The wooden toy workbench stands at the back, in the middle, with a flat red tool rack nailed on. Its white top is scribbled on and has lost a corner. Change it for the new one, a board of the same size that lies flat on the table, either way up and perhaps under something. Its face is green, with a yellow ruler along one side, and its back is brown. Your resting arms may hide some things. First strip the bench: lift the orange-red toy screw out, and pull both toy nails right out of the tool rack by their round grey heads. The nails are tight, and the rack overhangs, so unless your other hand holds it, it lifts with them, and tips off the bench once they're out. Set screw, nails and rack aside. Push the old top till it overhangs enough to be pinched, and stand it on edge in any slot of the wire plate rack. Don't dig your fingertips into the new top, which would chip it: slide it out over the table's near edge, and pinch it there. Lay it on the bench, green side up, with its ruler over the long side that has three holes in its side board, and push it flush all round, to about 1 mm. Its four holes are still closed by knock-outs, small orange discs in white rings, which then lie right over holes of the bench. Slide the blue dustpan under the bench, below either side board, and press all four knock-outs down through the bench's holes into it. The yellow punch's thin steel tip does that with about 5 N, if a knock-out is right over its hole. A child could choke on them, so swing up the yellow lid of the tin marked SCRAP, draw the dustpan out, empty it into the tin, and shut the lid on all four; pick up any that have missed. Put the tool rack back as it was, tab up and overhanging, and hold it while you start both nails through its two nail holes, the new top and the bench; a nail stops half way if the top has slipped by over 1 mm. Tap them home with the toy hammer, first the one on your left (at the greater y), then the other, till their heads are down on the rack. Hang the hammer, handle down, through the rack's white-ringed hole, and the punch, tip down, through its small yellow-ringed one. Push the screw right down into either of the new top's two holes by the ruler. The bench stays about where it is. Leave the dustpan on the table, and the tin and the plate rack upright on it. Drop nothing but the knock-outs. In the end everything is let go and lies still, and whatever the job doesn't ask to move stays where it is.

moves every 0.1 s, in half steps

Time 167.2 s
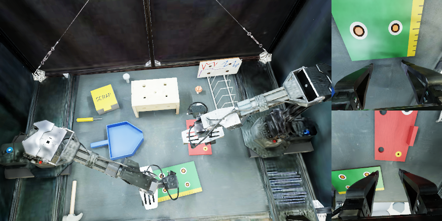C565 R525725316501600500599499516040 L471747275496600500519500402058

L510496497
L506496497
L506494497
L506492499
L508492497
L508486501
L507480503499500496500
L507480509499498492500
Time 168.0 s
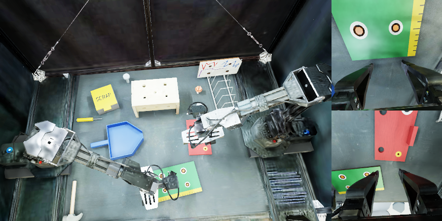C565 R525725316501600500599499516040 L471747275495600500519501402058

L510482513499496490500
L509482519498496488500
L510480517499496490500
L510480513499496492500
L507482509
